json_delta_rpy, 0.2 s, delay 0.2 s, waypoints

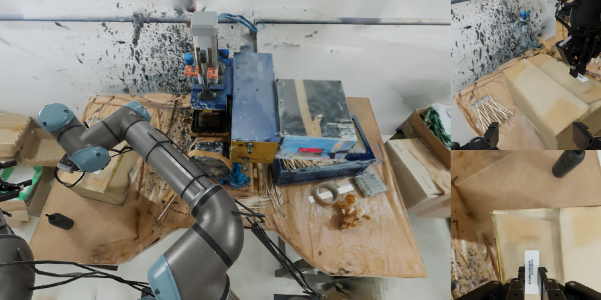R 457 488 202, 6 10 -99, 29 95 11, 18. L 392 692 263, 67 -46 -58, -65 -75 -16, 88. Camera 77 16 996, 50 2 -87, 4 -100 0

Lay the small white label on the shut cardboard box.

{"right": {"position": {"x": -1.0, "y": 0.3, "z": -14.2}, "rotation": {"roll": -0.7, "pitch": 0.2, "yaw": 0.0}, "grip": 0.38}, "left": {"position": {"x": 0.0, "y": 0.7, "z": 0.0}, "rotation": {"roll": -0.1, "pitch": 0.0, "yaw": 0.0}}}
